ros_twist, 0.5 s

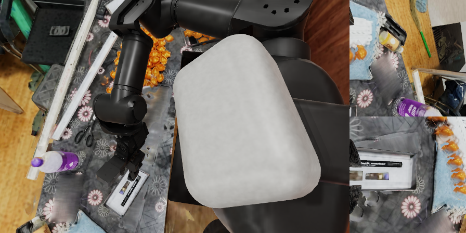R 335 116 143, 20 51 -84, 92 -39 -2, 24. L 377 441 252, 75 -33 -57, -39 -92 1, 92. Camera 161 42 900, 3 -23 -97, -99 -14 0

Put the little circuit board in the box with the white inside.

finished: true
